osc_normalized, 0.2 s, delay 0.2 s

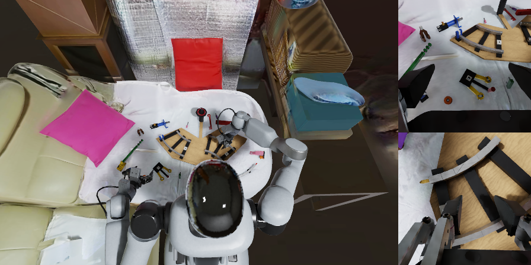R 501 -118 108, -12 31 -94, 91 42 3, 45. L 299 336 275, 79 -21 -58, -24 -97 1, 98. Camera -80 34 1396, 47 -1 -88, -2 -100 -1

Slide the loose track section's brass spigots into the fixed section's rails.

[-0.043, 0.005, 0.004, 0.037, 0.004, -0.223, 0.10, 0.000, 0.000, 0.000, 0.000, 0.000, 0.000, -1.00]
